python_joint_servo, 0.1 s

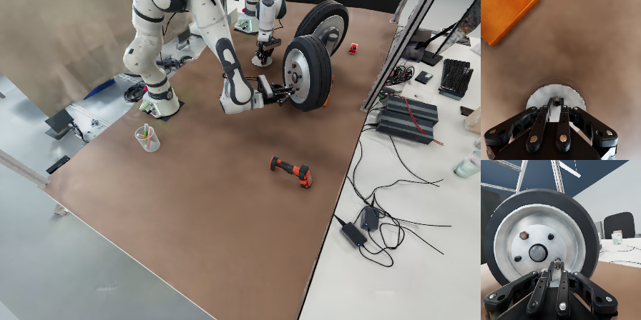R joints 20 27 -9 -133 144 104 -153, 620 -254 168, 68 73 -1, 72 -66 -20, 20. L joints -55 20 -1 -137 1 157 -24, 292 124 21, 0 -1 -100, -52 -86 1, 21. Camera 853 -1130 863, -29 48 -83, 87 50 -2
right.servo_j([0.351, 0.476, -0.165, -2.319, 2.512, 1.818, -2.676])
right.gripper.move(0.020)
left.servo_j([-0.954, 0.343, -0.010, -2.399, 0.022, 2.732, -0.412])
left.gripper.move(0.021)

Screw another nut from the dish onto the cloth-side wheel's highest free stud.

right.gripper.move(0.000)
left.servo_j([-0.964, 0.336, 0.003, -2.403, 0.031, 2.726, -0.424])
left.gripper.move(0.000)
